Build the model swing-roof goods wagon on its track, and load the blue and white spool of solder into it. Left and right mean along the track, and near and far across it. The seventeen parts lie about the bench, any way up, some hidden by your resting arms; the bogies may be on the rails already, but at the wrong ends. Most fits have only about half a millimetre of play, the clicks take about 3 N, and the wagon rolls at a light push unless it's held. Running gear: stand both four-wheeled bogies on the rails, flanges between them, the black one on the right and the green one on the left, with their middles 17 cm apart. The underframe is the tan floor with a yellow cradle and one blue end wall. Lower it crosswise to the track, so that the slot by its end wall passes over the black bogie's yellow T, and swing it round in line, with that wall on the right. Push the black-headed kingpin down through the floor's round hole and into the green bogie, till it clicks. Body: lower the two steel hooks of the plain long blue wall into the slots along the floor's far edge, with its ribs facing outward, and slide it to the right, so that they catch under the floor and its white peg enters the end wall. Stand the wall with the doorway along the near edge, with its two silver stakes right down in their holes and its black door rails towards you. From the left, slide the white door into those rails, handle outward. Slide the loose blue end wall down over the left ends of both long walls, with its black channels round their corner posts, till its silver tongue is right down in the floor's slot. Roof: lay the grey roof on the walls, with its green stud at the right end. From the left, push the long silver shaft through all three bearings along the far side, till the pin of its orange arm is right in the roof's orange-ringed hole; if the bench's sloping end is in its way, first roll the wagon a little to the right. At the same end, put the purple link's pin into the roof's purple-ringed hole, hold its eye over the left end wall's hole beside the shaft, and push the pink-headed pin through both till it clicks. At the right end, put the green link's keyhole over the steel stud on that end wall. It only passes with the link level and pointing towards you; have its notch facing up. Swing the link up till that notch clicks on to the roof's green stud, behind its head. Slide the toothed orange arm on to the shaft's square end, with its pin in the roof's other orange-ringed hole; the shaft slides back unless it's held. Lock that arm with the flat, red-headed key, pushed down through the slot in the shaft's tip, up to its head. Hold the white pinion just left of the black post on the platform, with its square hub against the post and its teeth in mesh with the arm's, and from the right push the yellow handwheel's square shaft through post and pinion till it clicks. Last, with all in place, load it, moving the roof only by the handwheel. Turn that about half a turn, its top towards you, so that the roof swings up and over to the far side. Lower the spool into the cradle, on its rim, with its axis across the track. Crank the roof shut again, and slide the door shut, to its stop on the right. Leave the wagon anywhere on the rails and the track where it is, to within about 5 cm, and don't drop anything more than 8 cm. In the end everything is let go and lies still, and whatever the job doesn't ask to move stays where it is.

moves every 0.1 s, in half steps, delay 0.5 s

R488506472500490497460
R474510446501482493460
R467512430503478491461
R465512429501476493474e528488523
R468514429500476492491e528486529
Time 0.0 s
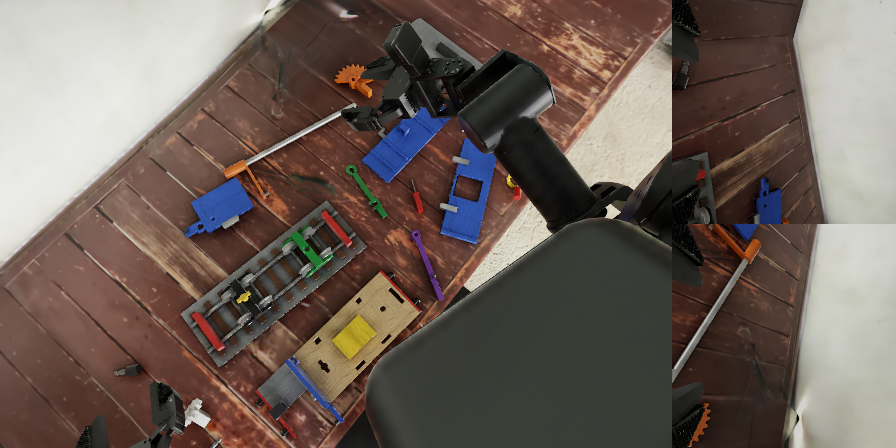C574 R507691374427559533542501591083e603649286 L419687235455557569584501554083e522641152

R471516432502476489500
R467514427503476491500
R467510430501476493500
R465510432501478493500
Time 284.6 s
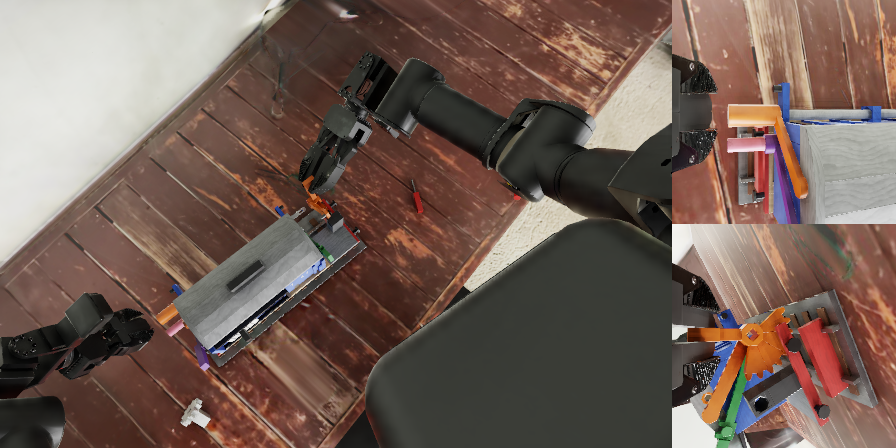C574 R489705329448545428558457431012e574639317 L414711261532591527564500424000e446618186

L511514505
L513512507
L513510507501500499500
L511508505
L512506508
L512504508
L509502505
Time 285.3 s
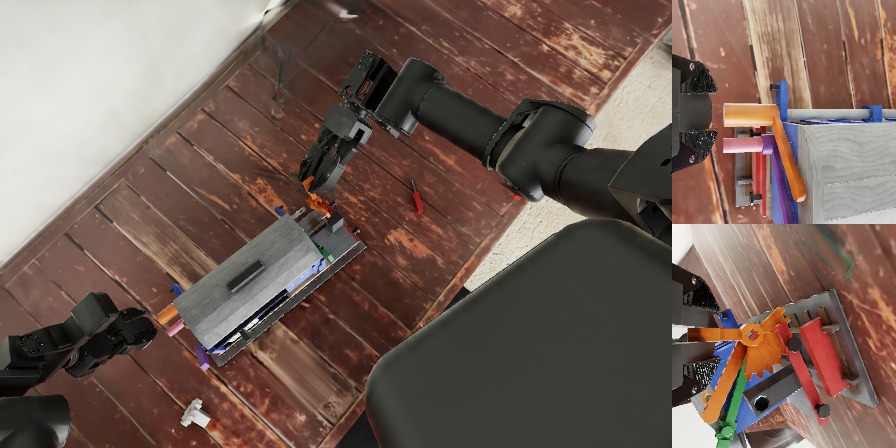C574 R489705329448545428558457431012e574639317 L416713262532591528565501424000e447619186

L506502503
hold
hold
hold
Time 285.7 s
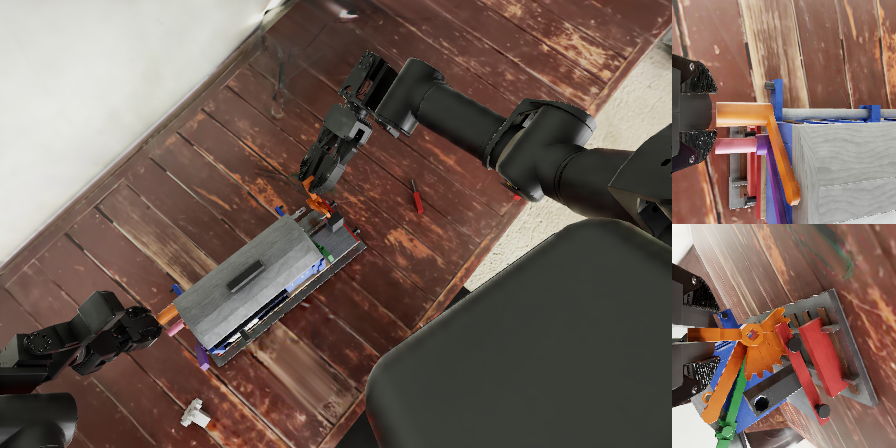C574 R489705329448545428558457431012e574639317 L418714263532590528565501424000e447620186

R496500496
R491502492
R488502489
R491502492
R491500495
R491500495
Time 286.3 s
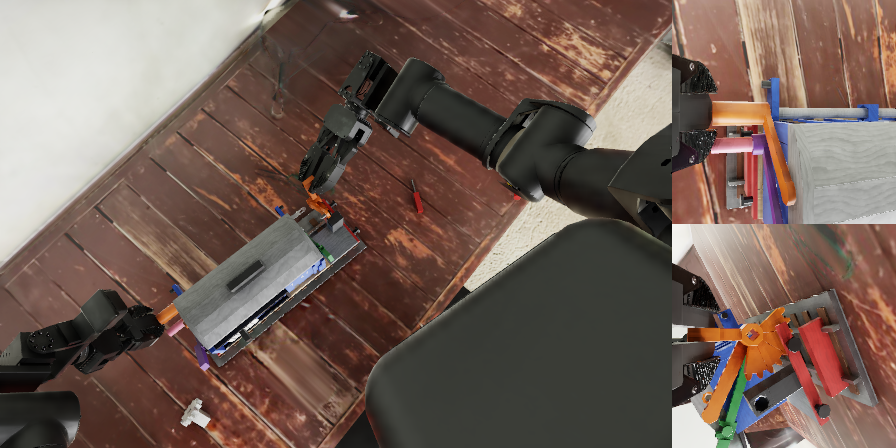C574 R489705329448545427558456431012e574639317 L418714263532590528565500424000e447620186

R491500495e493506487
R490500493e490508485
R487498490
R488500489
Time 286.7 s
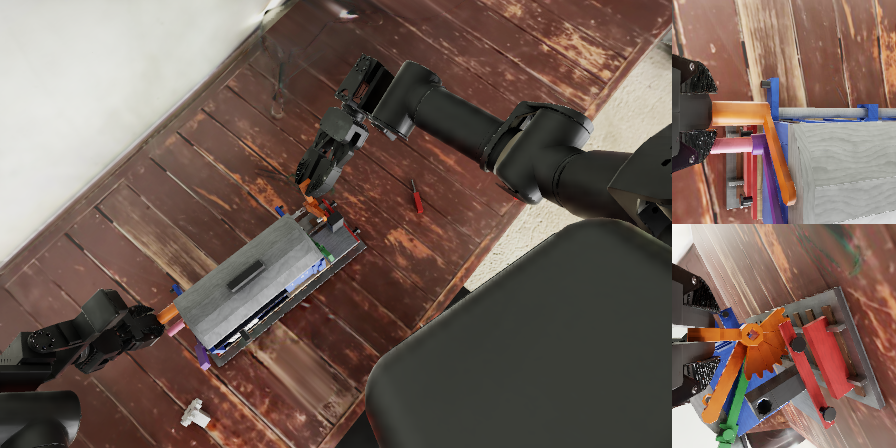C574 R487705327448545427558456431012e573640316 L418714263532590528565500424000e447620186

R488502489
R491502492
R493500493
R491502492
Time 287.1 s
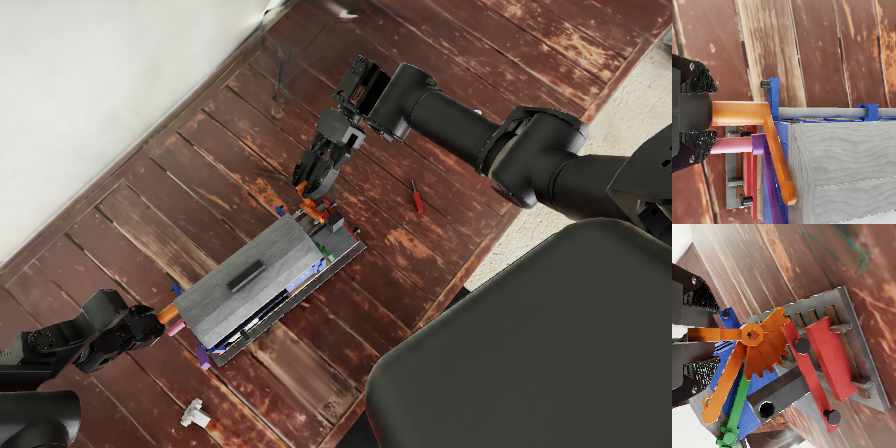C574 R485705326448545427558457431012e571640314 L418715263532590528565500424000e448620186

R488502489e492506485
R488500489e492506485
R491500492
R493502493
